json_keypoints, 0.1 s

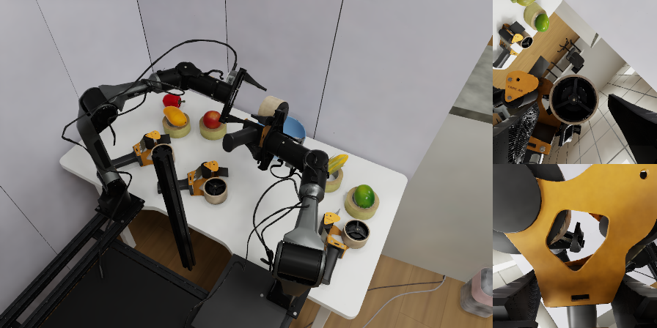R 218 -72 393, 32 93 -20, -54 0 -84, 74. L 305 -33 396, 16 -96 -22, 73 -4 68, 100. Camera -435 -399 1144, 56 30 -77, 48 -88 1
{"right": {"points": [179.8, -183.5, 417.5, 242.9, -72.2, 433.0, 192.6, -72.1, 353.9]}, "left": {"points": [286.4, 82.3, 423.0, 349.1, -35.4, 437.0, 261.3, -30.9, 355.6]}}

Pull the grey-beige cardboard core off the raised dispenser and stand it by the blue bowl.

{"right": {"points": [180.1, -183.7, 417.5, 234.1, -72.4, 418.9, 201.8, -72.4, 368.1]}, "left": {"points": [287.1, 66.1, 423.0, 350.9, -51.2, 435.7, 262.2, -46.9, 355.2]}}
